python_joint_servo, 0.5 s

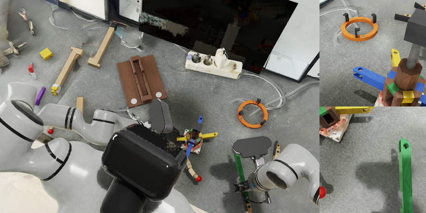R joints 51 64 -157 -112 70 61 34, 227 -232 84, -1 0 -100, 61 -79 0, 12. L joints -13 -100 149 107 169 40 153, 271 12 53, 41 -52 -75, -78 -62 0, 12. Camera 2 -65 1013, 32 19 -93, 51 -86 0
right.servo_j([0.893, 1.119, -2.741, -1.963, 1.229, 1.073, 0.601])
right.gripper.move(0.012)
left.servo_j([-0.220, -1.740, 2.593, 1.868, 2.956, 0.695, 2.662])
left.gripper.move(0.012)

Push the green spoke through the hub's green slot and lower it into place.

right.servo_j([0.983, 1.244, -2.741, -1.941, 1.211, 1.141, 0.351])
right.gripper.move(0.000)
left.gripper.move(0.000)
